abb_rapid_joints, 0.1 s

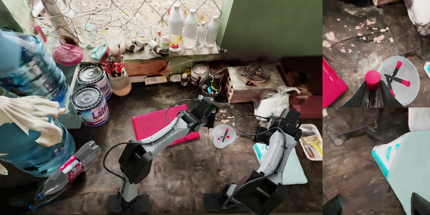R joints -39 76 71 -63 0 -15, 229 -414 203, 29 -23 -93, -42 -90 9, 70. L joints -50 107 95 -33 -2 -29, 341 -167 224, 48 -51 -71, -43 -85 32, 12. Camera -115 49 984, 57 2 -82, -1 -100 -3
T_ROB_R: MoveAbsJ [-39.0,75.6,70.8,-63.3,-0.2,-14.8], vmax, fine, tool0;
T_ROB_R: g_MoveTo 69.5;
T_ROB_L: MoveAbsJ [-50.0,107.4,95.3,-33.0,-2.3,-29.1], vmax, fine, tool0;
T_ROB_L: g_MoveTo 12.1;

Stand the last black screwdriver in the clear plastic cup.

T_ROB_R: g_MoveTo 69.6;
T_ROB_L: MoveAbsJ [-52.3,109.8,100.2,-30.8,-4.3,-21.3], vmax, fine, tool0;
T_ROB_L: g_MoveTo 0.0;
